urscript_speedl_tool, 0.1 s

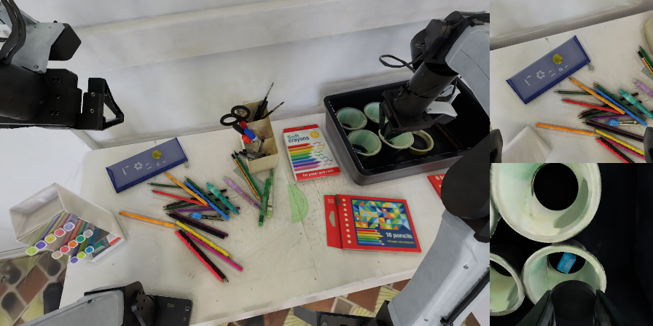R 332 441 347, 4 100 6, 7 6 -100, 29. L -258 246 239, 3 88 48, 100 0 -7, 98. Camera 567, -4 86 51, 100 4 0

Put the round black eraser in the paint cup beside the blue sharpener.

speedl(in_tool([0.127, -0.028, 0.033, 0.00, 0.00, 0.00]), a=5) # right
rq_move(255) # right
speedl(in_tool([0.000, 0.000, 0.000, 0.00, 0.00, 0.00]), a=5) # left
rq_move(0) # left
